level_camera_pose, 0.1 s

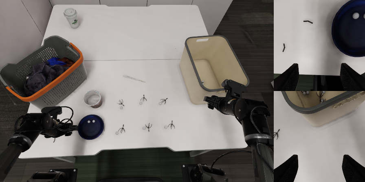R 362 615 276, 9 89 45, 94 7 -33, 59. L -305 740 186, 1 99 10, 100 -2 9, 57. Camera 866, 3 88 48, 100 -3 0
R591654319509589545594507467059 L424685296501599510600498509057

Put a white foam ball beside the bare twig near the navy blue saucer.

R589655315509589544595505469060 L406681293496599511591499541060
